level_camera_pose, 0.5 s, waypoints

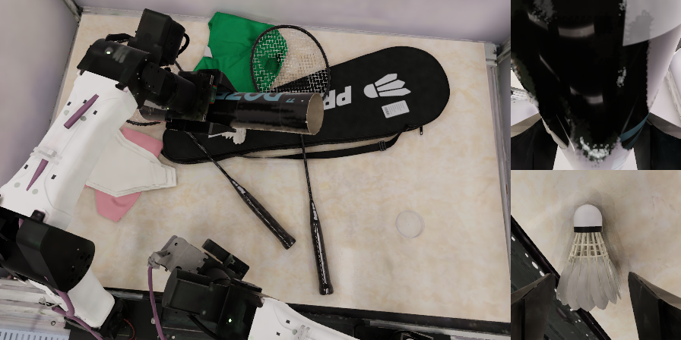R -79 726 -47, -35 90 26, 58 -1 82, 70. L -47 583 268, 50 86 11, 18 -22 96, 62. Camera 771, 0 97 25, 100 0 0
R480682238465590526558499582070 L488646317550586511518478596062

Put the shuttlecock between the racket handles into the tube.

R480683238464590525556500583060 L488646317550586511518478596021
